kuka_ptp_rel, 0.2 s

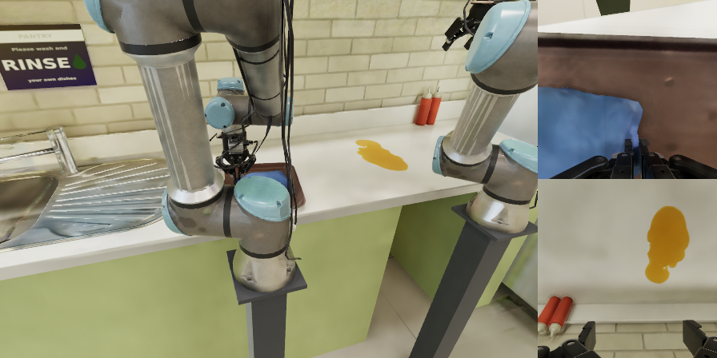R joints 45 -127 110 -94 -69 -42, 375 -415 425, 49 1 -87, -2 100 0, 88. L joints 67 -100 141 -131 -90 -14, 345 357 54, -1 0 -100, 15 99 -1, 9. Camera -511 495 560, 83 -24 -50, -28 -96 0

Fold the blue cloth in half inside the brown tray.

L: PTP_REL {A1 0.06, A2 0.06, A3 0.03, A4 -0.09, A5 0.00, A6 0.06}
L: GRIP(0.2)
